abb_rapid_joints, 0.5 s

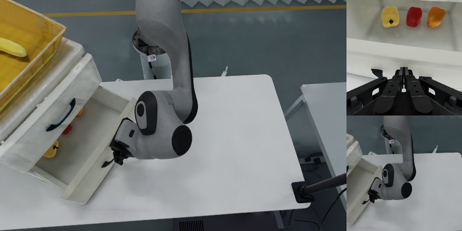R joints 8 45 -12 -83 -34 106 83, 647 -159 133, -27 -64 -72, -92 40 -1, 1. Camera 931 7 862, -47 5 -88, 9 100 1
MoveAbsJ [7.8,44.7,-11.5,-82.8,-33.7,105.7,82.7], vmax, fine, tool0;
g_MoveTo 1.5;

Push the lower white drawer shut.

MoveAbsJ [6.1,38.6,-13.7,-93.7,-36.7,110.4,82.9], vmax, fine, tool0;
g_MoveTo 0.1;
